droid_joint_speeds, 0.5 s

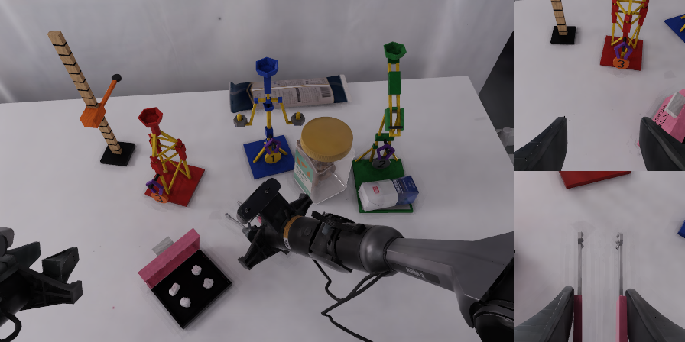R joints 47 108 -53 -22 -5 18, 340 20 60, 51 49 -71, 71 -70 3, 35. L joints 29 44 -29 -49 49 62, 233 293 213, 78 -15 -61, -19 -98 0, 47. Camera 3 5 707, 58 1 -82, -4 -100 -4

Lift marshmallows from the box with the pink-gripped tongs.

[0.58, -0.22, -0.32, 0.23, 1.10, 0.34, 0.68, 0.00, 0.00, 0.00, 0.00, 0.00, 0.00, 0.54]
